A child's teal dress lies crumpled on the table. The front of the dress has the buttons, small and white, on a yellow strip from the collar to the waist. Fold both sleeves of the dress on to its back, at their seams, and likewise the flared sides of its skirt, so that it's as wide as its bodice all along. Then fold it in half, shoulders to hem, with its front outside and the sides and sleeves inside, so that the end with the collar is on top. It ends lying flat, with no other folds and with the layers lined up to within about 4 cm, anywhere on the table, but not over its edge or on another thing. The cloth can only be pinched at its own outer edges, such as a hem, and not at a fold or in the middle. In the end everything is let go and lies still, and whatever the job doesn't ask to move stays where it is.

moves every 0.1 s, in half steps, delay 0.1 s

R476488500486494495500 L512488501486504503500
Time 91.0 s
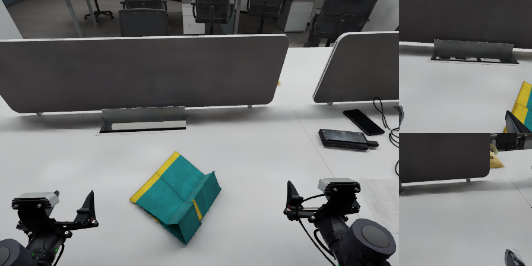C544 R569618329491512599599511508088 L423617321502508600600492499088

R454474498475488490500 L526476502473510506500
R448462498471488488500 L530464502467510509500
R452466498469492486500 L528470500463510511500
R450472496465492485493 L526474500463508511494
R450470496465492487493 L526474500463508511494
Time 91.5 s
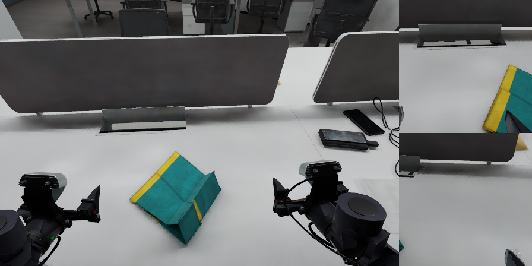C544 R556612328481534592598505519087 L430610321511530595599495490087

R452470496465492487494 L526474498461508511494
R450472496465490487500 L526474498461510509500
R450472494465490487500 L526476498461510509500
R450472492467490485500 L528476496461510509500
R448472492465488485495 L529474494463510509495
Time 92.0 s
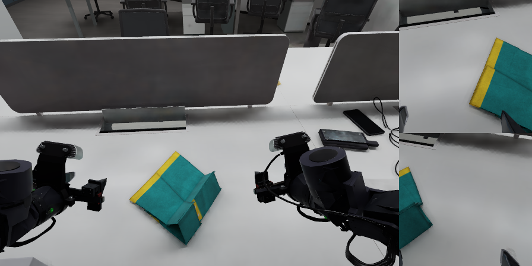C544 R544604328477558578596501528080 L437603322515555582598498483080

R448472492465488487495 L527474494463508511495
R449472490465488487495 L527474494461508511495
R449472488465486487500 L525472494461510511500
R449472488463486485500 L525474492461510509500
R449472486463486485500 L529474490461512509500
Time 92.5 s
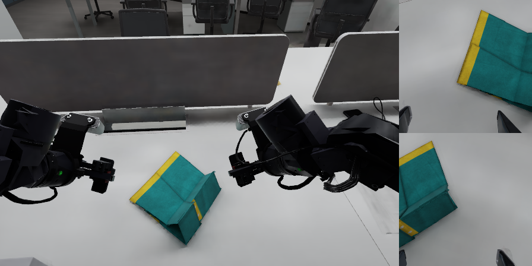C544 R530596328477579557593500538074 L445595323517578561597499474074

R473486488477492490500 L517486489473506506500
R497498488488498495500 L503500488488502503500
R507500492 L495502492
R504498496 L498500496
R504498498 L498500496
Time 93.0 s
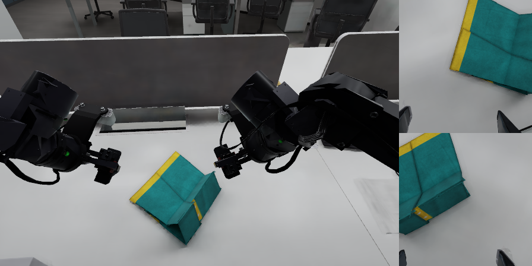C544 R523593326479588542590501543074 L448592322517587546595497469074

R504498498 L498500498
hold
hold
hold
R479512516500510504492 L484502497502508500495
R457524533497518510492 L470504494504516498495
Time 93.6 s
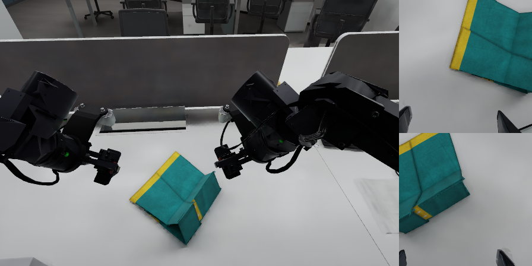C544 R523593326479588542591501542072 L448592321517587546595497469073

R449528540497522512495 L468506494504518498500
R447526542499524514494 L472506496504522498500
R444524544499526516495 L470508496504524496500
R449522542501524514500 L474506494506522496500
R449524542501526514494 L474506494506524496500
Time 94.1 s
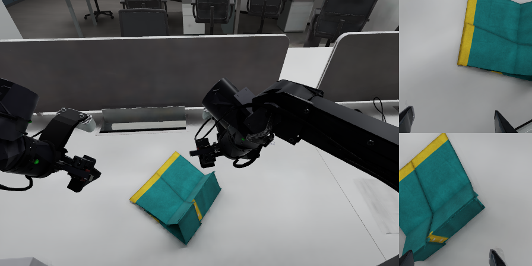C544 R513600333479588542596510528062 L440593320523586546591497460069

R446524544501526514494 L472506494506526496500
R451524542499524514500 L475508492504524498500
R451524542499524514494 L477508490504526498495
R446524546499526516495 L473508490504526496495
R449524542499526514500 L475508490502524496500
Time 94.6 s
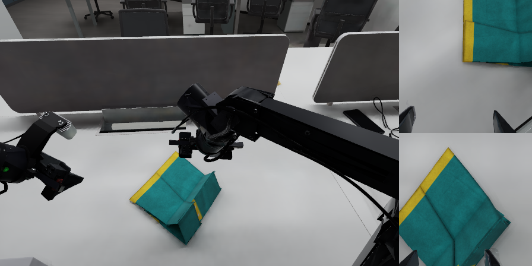C544 R500608343478587543598521507053 L431594319532583545584497445066

R451526540501526512494 L479508490502524496500
R449530542501526512494 L479508490504524494500
R453530540501524512500 L481504492504522494500
R457534539501524510500 L483504493504522494500
R455536539501524510500 L483502493506522494500
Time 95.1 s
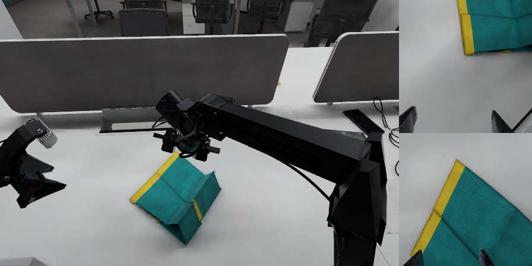C544 R488616352479586545595529488047 L424596317540582541575497434065

R457538535501522510500 L487502493504520494500
R459544533503522508493 L490502495504520494494
R459546535505524508493 L490502495505518492494
R459546535503524508500 L490502495505516492500
R463548533504524506500 L492500495508516495500
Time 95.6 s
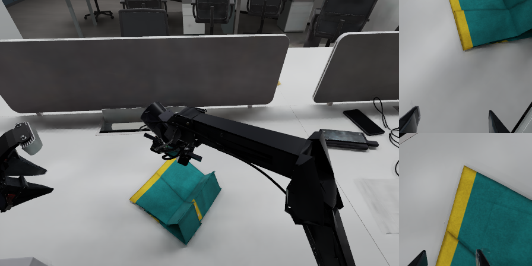C544 R478628359481585548589535472041 L419598316547580537566497425059

R463548533504524506500 L494500496510516499500
R466548529504520506500 L496500498510514499500
R479532518504514504500 L500500498506510496500
R485522517506512502493 L500500500506508496494
R483518519506512502493 L500500500508508499494
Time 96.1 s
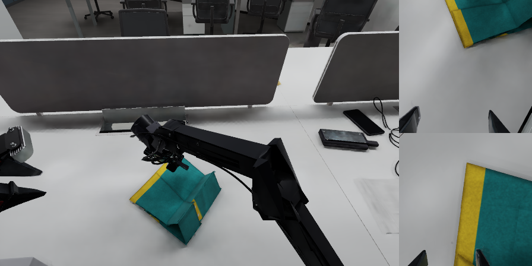C544 R471639365485585551583539460039 L416598315549579537559502419058

R483522517504512502500 L500500500508508499500
R487522513502510500500 L502500500506506498500
R491514509504508500500 L502498500504504496500
R493510508504506498500 L502500500504504496500
R493510508504506498500 L504500500504504496500
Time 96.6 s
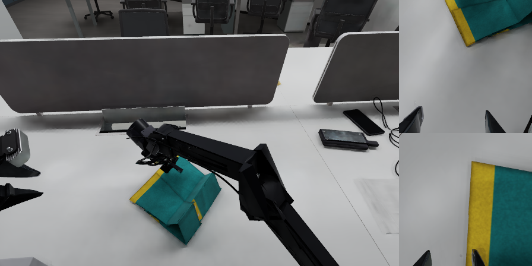C544 R467644368486584552579541455034 L415599315548579538555506417054

R495510508502506498500 L504500500504504496500
R498512506502506498500 L504498500504504496500
R498510506 L504498500504502496500
R500504504 L506498500502502494500
L506498500502500494500
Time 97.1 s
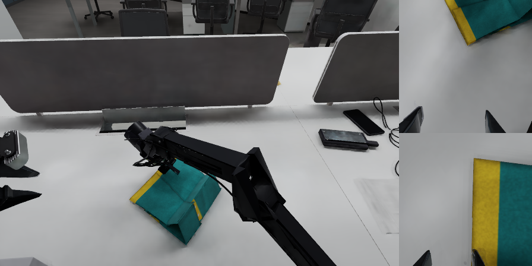C544 R465647369488584553577542452034 L414599314548579539553509416054

R502496502 L506498500502500494500
L506498500500500494500
L506498500
L504498500
hold
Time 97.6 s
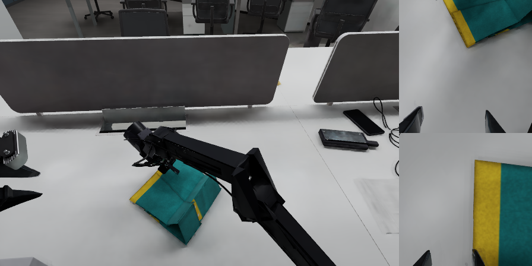C544 R465647369488583554577542452034 L415599314550578539553509416054

hold
hold
R499510490500502500500
R497518482
R496518480
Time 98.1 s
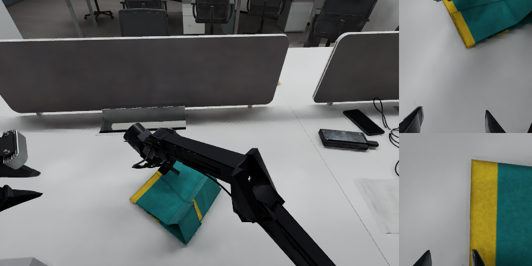C544 R466648369489583554577541452034 L415599315550577539553508416054

R495498492
R496492500504504506500
R498496502504504504500
R498504498
R496506498
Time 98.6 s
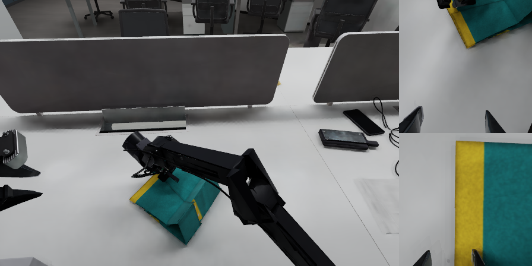C544 R465653366491584554577541451034 L415599315550577539553509416054

R498504498
R500506496498500502484
R500512494496498502484
R500510494498498502473
R498504496498498502481
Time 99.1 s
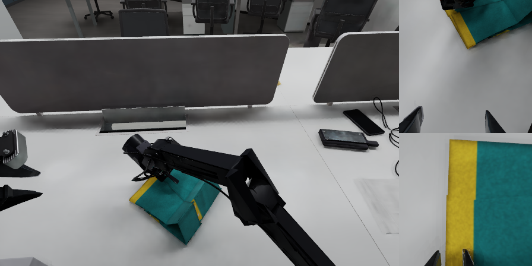C544 R465654366491583556576542451013 L415599315550577539553509416054

R498500498498498502494
R496496498
R496496498
R496496498
R496498498
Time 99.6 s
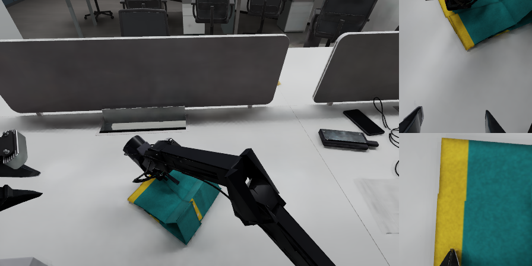C544 R466655365491583555577541451000 L415599315550577539553509416054

R496498498
hold
hold
hold
hold
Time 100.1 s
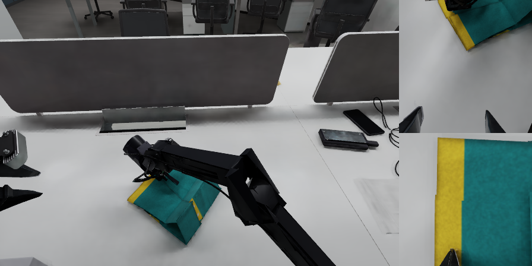C544 R465655365490583554576542451000 L415599315550577539553509416054

hold
R500488502500500500514
R498476504500502500506
R493476508502502502513
R491488509502502502509
R493500508500500500507
R493504508500500500514
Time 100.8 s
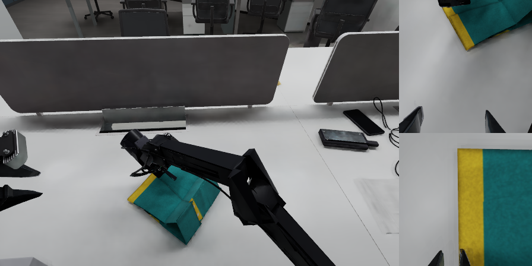C544 R463649366487582556575545452015 L415599315550577539553509416054

R493506508500500500514
R493508510500502498508
R493508510
R500510504
R506510500
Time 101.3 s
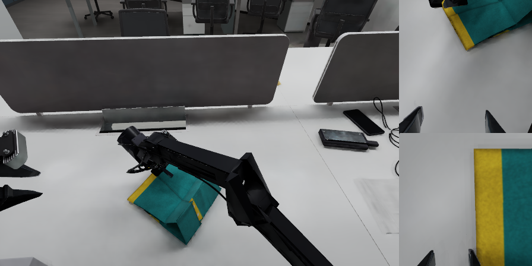C544 R460648368486581556575546452028 L415598315550577539553509416054

R506510500
R504508502
R504508502
R504510502
R504508500
R504504502
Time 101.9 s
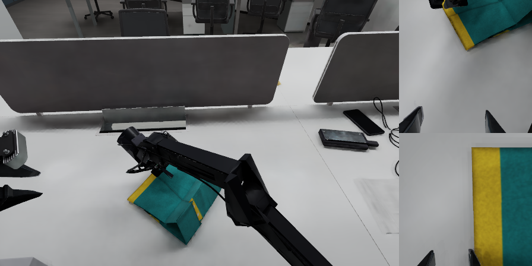C544 R460649368487582556575545452028 L415598315550577539553509416054

R504500502
hold
hold
hold
R502508496498498500500
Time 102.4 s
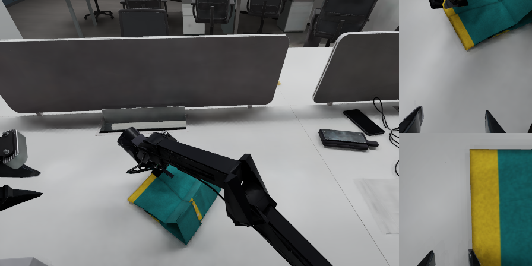C544 R461649368488582556575545451028 L415598315550577539553509416054

R504512494498496498500
R502506494
R498496496500496502495
R498496494500494502495
R498498494
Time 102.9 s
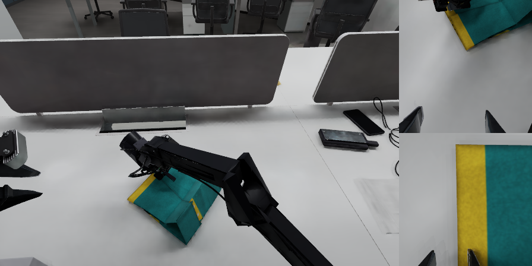C544 R462653367489583555577542451026 L415598315550577539553509416054

R496498496498496502492
R496500496498496502493
R496502496498496502494
R494502496
R494500496498498502483
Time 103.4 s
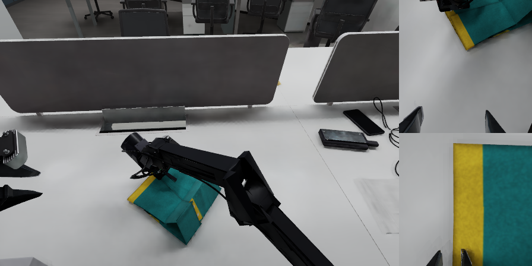C544 R463654367489583555577542452016 L415598315550577539553509416054

R494500496498498502484
R494500496498498502490
R494500496498498502490
R494500496498498502490
R496500496
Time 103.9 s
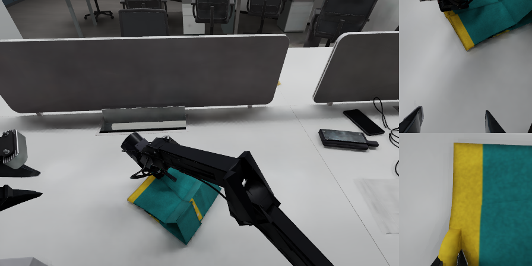C544 R463654367489583555577542452011 L415598315550577539553509416054

R496500496
hold
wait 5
R504470498502500502490
R506440496504500506490
R508416497507500511490
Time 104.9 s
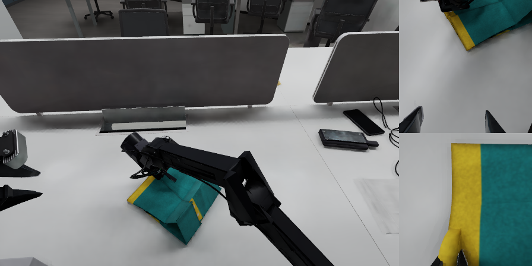C544 R463652366488583554577542453011 L415598315550577539553509416054

R504432500507502509490
R504438500505502508490
R512436497506500506490
R516416495507500509490
R510434499505500508490
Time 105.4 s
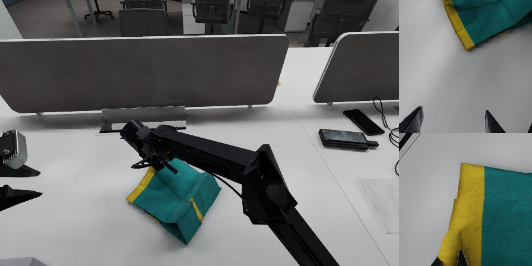C544 R464639365484581556575547454011 L415598315550577539553509416054

R514442497504500506490
R519440493504500504490
R524420496506500506490
R518436501506500506490
R520442498506500504490
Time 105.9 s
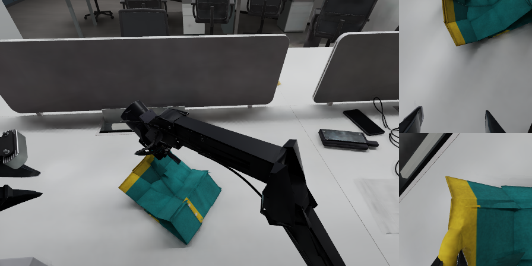C544 R467621364478577560572554456011 L415598315550577539553509416054

R525438494504498504490
R529422492506498506490 L500502500
R520442498506500506490 L500502500
R527448494504498504490 L502502500
R533446487504496504490 L504502500498502498500
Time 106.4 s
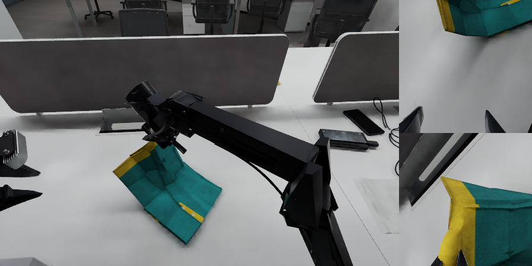C544 R471608362474575561569559458011 L415599315550577539553509416054

R541430483506496506490 L504502500
R529448492506498504490
R531458486504496502490 L502500502498500498491
R542460479502494502490 L504500502498500498491
R550440476504494504490 L506500502498500498495
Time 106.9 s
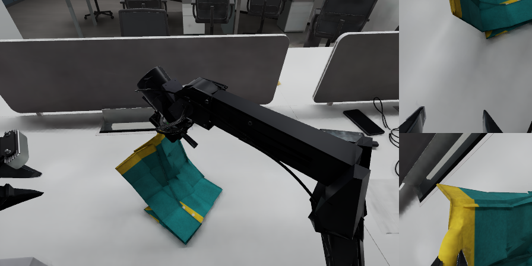C544 R477598358470573561569561461011 L415599315551577538552507415050

R535450487506496504490 L504500502
R537462485504496502490 L506502502496500498494
R546464479502492502490 L510502505494502498494
R556450476504492504490 L512504505494502496500
R537460487506494504490 L506502502
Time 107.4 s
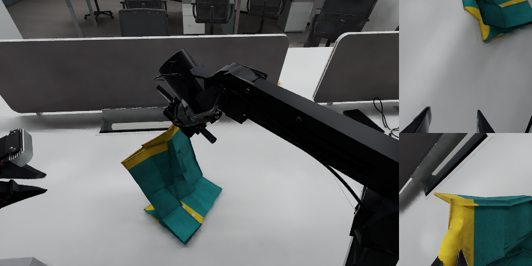C544 R487588352465572560569563465011 L417599315553577536552505414040

R541474489504492502490 L514506505494502498500
R553480484502488502490 L523508510492504497500
R566466481504486504490 L529510512490504497500
R571468485506484504490 L531514514492504499500
R571482485504482504490 L535518517496506504500
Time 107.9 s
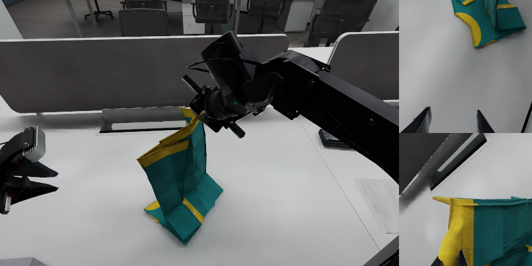C544 R501579347457569558569567471011 L423600317557577530548498412040

R569490485504480504490 L537520519498506506500
R545490493506486502490 L521512514
R544494497506484502490 L523512514498504504500
R556502500506482502490 L533516517498506506500
R574500502508482503490 L542520521500508506500
